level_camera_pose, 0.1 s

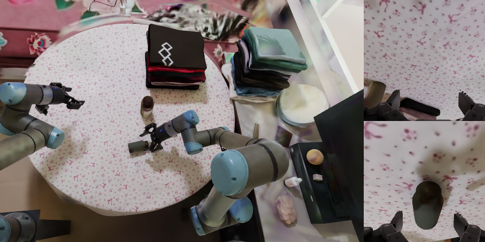R 36 1096 368, -67 71 -22, 30 -1 -95, 77. L -289 975 536, 44 76 47, -73 -1 69, 87. Camera 1128, 19 89 42, 98 -21 0
R509774342433571478530499405077 L428744384544576547427499569087

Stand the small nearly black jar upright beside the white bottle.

R508777342433571478530499405078 L428744384544576547427499568088
